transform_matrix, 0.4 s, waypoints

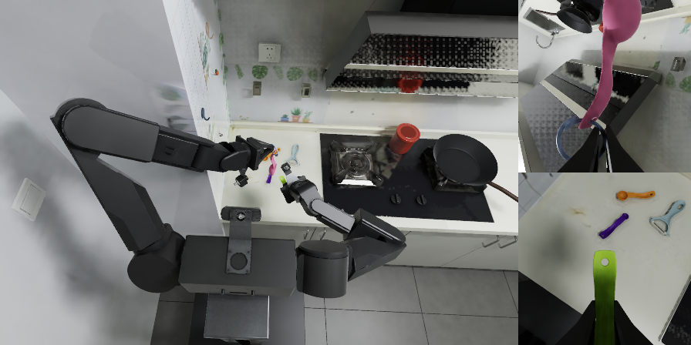R 378 -143 215, 53 27 -81, 55 -83 8, 15. L 336 -61 530, 50 -77 -40, 70 63 -34, 6. Camera -185 -45 1271, 51 1 -86, 5 -100 1
right matrix: 0.652 0.545 0.527 0.378 0.479 -0.835 0.271 -0.143 0.588 0.076 -0.805 0.215; gripper: 0.015
left matrix: -0.512 0.698 0.501 0.336 0.106 0.630 -0.770 -0.061 -0.853 -0.341 -0.396 0.530; gripper: 0.006

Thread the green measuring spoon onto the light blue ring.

right matrix: 0.426 0.741 0.520 0.378 0.646 -0.651 0.398 -0.156 0.633 0.166 -0.756 0.293; gripper: 0.009
left matrix: -0.512 0.698 0.500 0.336 0.106 0.629 -0.770 -0.061 -0.853 -0.341 -0.396 0.530; gripper: 0.000
